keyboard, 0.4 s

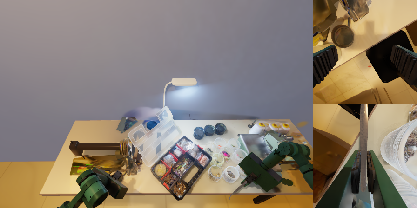R 456 844 257, -22 97 -14, -53 0 85, 9. L -187 782 231, 13 97 21, 86 0 -51, 80. Base. Camera 899, 0 71 71, 100 1 0

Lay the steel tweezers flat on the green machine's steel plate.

R> d1 r11 e6 x4
